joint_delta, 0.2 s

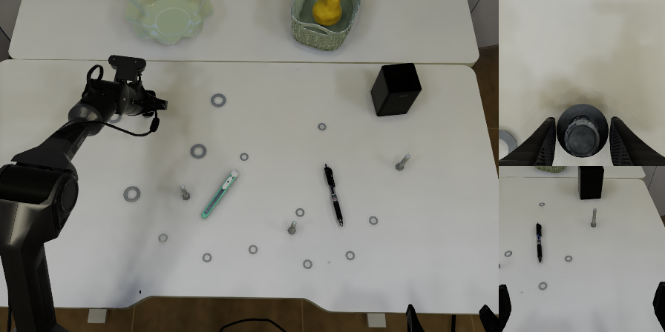R joints 3 -1 -27 -2 64 -1, 103 -306 248, 87 5 -50, 6 -100 1, 100. L joints -6 130 -95 3 30 -4, 543 263 50, 47 -3 -88, -6 -100 0, 36. Camera 21 -19 942, 39 3 -92, 7 -100 0

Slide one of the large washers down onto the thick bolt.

L499510506506484494494
